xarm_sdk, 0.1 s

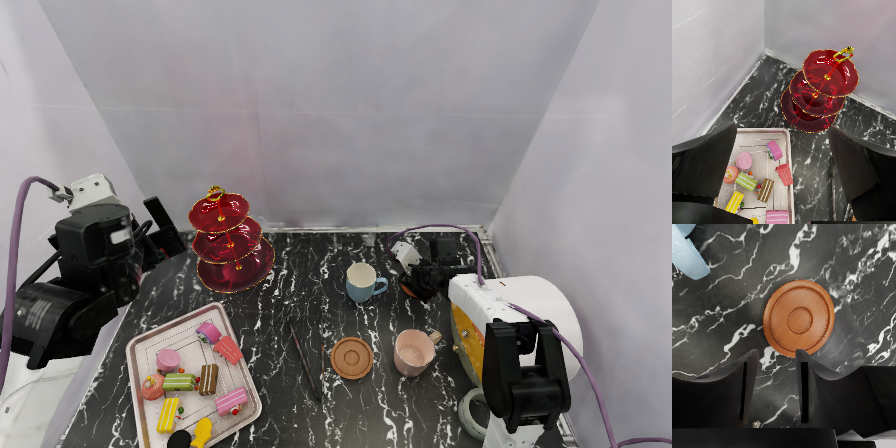R 478 -264 75, 57 26 -78, 72 -61 32, 37. L 334 309 421, 86 40 -31, 46 -88 13, 94. Camera -52 -33 857, 70 0 -71, 0 -100 0
right.set_servo_cartesian([477.7, -263.7, 74.8, 157.4, -32.4, 62.4])
right.set_gripper_position(337)
left.set_servo_cartesian([334.5, 309.2, 420.6, 156.8, -70.5, 49.4])
left.set_gripper_position(845)

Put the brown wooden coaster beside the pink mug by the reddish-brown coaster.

right.set_servo_cartesian([482.5, -257.8, 67.9, 157.2, -32.5, 62.4])
right.set_gripper_position(335)
